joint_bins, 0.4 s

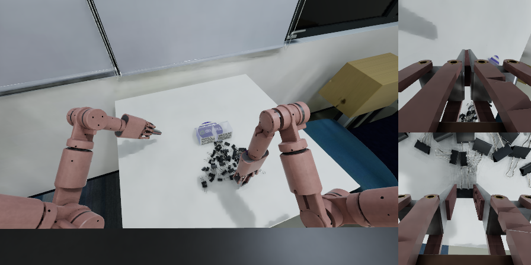R joints -68 111 85 -107 -11 126 -7, 350 -164 41, 1 0 -100, 44 -90 0, 24. L joints -109 -116 92 -108 -2 87 -64, 570 187 77, 48 -46 -74, 53 -52 67, 0. Torso joints 67. Base. Camera 59 0 658, 66 0 -75, 0 -100 -1

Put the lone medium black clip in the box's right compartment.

160 128 149 157 127 112 127 54 128 128 128 128 128 128 128 0 128 128 128 128
